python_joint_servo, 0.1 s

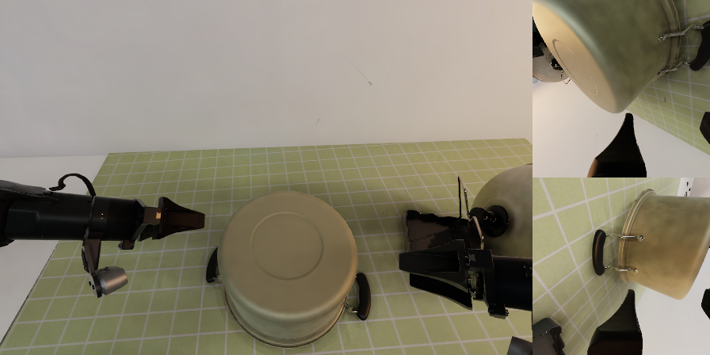R joints -13 79 -20 79 63 119, 219 -153 132, 33 81 -48, 1 51 86, 69. L joints 12 89 -46 -65 64 -115, 301 181 148, 27 -76 -59, 34 65 -68, 69. Camera 93 41 489, 66 2 -75, -1 -100 -4
right.servo_j([-0.228, 1.375, -0.358, 1.381, 1.099, 2.084])
right.gripper.move(0.069)
left.servo_j([0.215, 1.558, -0.796, -1.140, 1.116, -2.006])
left.gripper.move(0.069)

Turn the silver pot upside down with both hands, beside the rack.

right.servo_j([-0.202, 1.360, -0.364, 1.377, 1.154, 2.045])
right.gripper.move(0.070)
left.servo_j([0.179, 1.562, -0.775, -1.156, 1.148, -2.026])
left.gripper.move(0.070)
